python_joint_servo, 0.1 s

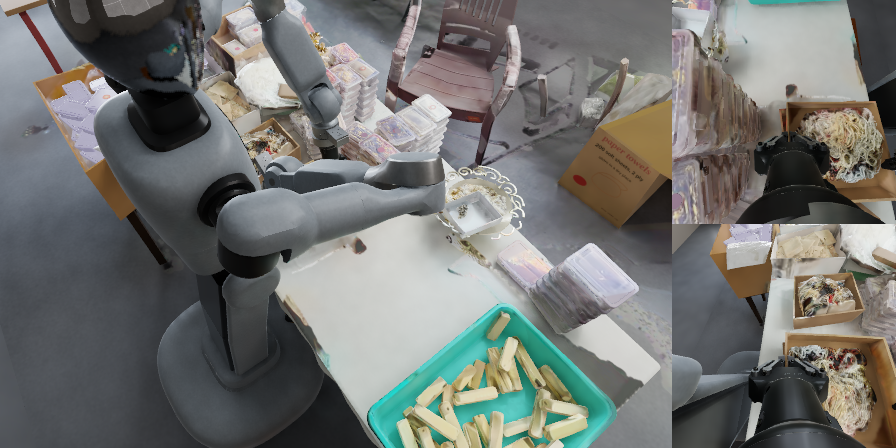R joints 10 84 -95 112 88 -32 23, 168 160 102, -7 45 -89, 100 4 -7, 6. L joints 143 68 -57 -100 -75 14 15, 382 77 101, -3 -29 -96, -100 4 2, 5. Camera -106 -595 1220, 31 43 -84, 82 -58 1
right.servo_j([0.168, 1.473, -1.660, 1.952, 1.535, -0.556, 0.400])
right.gripper.move(0.006)
left.servo_j([2.495, 1.182, -0.998, -1.752, -1.313, 0.244, 0.264])
left.gripper.move(0.005)

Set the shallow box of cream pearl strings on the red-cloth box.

right.servo_j([0.181, 1.470, -1.660, 1.952, 1.532, -0.564, 0.376])
right.gripper.move(0.000)
left.servo_j([2.491, 1.175, -0.998, -1.754, -1.320, 0.248, 0.262])
left.gripper.move(0.000)
